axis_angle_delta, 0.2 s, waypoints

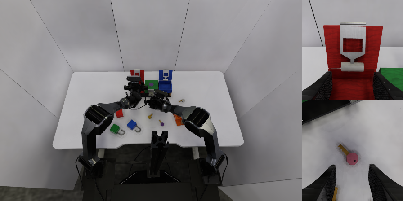R 358 -48 71, 40 -17 -90, -41 -91 -1, 41. L 486 95 159, 89 -1 -46, -1 -100 0, 52. Camera -140 27 1003, 50 -2 -86, -1 -100 2

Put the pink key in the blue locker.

right position: 0.5 -0.3 -1.8; rotation: -0.61 0.24 -0.75 0.6; gripper: 4.0
left position: 0.0 0.0 0.0; gripper: 5.2
